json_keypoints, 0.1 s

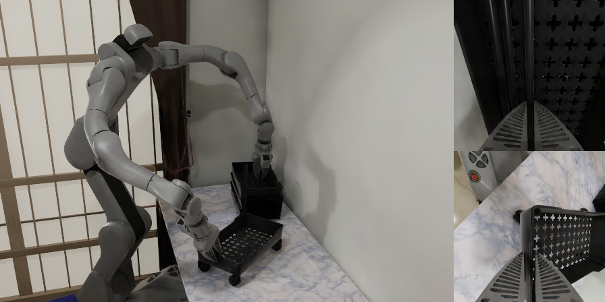R 436 -233 102, 13 49 -86, 22 83 51, 18. L 404 469 131, -15 31 -94, -89 -46 0, 9. Camera 972 -1612 1061, -32 88 -34, 94 34 0
{"right": {"points": [421.1, -291.9, 205.1, 432.1, -249.0, 92.0, 440.5, -217.3, 111.2]}, "left": {"points": [422.1, 432.4, 244.1, 390.6, 462.6, 131.4, 416.8, 476.1, 131.5]}}

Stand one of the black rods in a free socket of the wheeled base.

{"right": {"points": [421.0, -292.0, 205.1, 432.3, -247.6, 92.8, 440.0, -218.6, 110.4]}, "left": {"points": [422.2, 431.3, 243.9, 393.9, 463.8, 131.5, 411.7, 472.9, 131.4]}}
